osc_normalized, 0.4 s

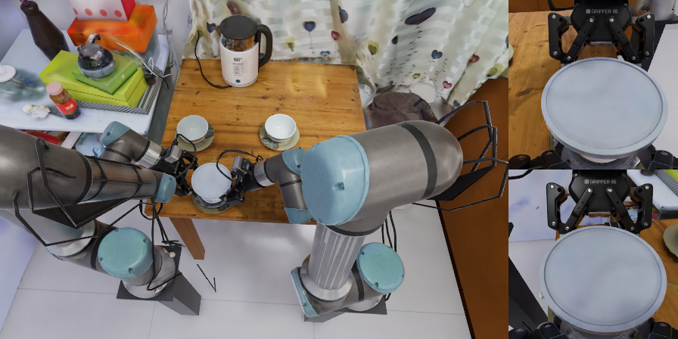R 265 104 73, 8 69 -72, 99 -12 0, 75. L 275 185 74, -8 -69 -72, -99 12 0, 75. Camera -198 -11 981, 51 2 -86, 5 -100 1

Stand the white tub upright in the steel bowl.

[0.004, 0.000, -0.025, 0.000, 0.000, 0.000, -0.69, -0.005, -0.001, -0.024, 0.000, 0.000, 0.000, -0.70]
